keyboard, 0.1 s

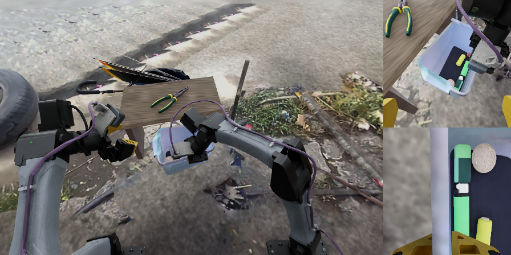R -12 699 414, -36 93 3, -30 -14 94, 4. L -198 482 365, 63 54 56, 67 -1 -74, 84. Camera 817, 0 77 63, 100 0 0

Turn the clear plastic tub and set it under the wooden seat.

R> a1 f2 w3 x4
